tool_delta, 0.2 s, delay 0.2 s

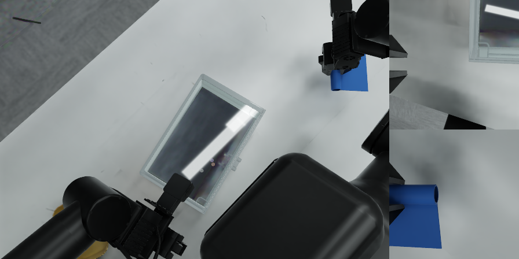R 372 900 310, 26 97 0, 97 -26 -1, 25. L -43 856 -132, 29 91 -29, 80 -40 -44, 17. Camera 1030, 0 99 16, 100 0 0

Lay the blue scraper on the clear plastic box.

R489476489500500500475 L500500500500500500501
